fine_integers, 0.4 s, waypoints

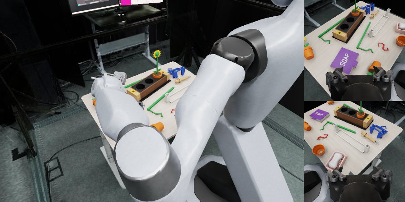R 307 -344 212, 38 45 -81, 74 -67 -2, 90. L 321 338 212, 37 -46 -81, -74 -67 3, 90. Camera -252 611 825, 62 -41 -67, -56 -83 -1
30743,-34403,21160,-25220,-11041,-8091,8980,32060,33843,21155,25126,-11049,7983,8980

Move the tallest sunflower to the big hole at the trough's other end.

30895,-34562,21232,-24889,-11856,-7346,8980,30911,34214,21188,24859,-11855,7352,8980
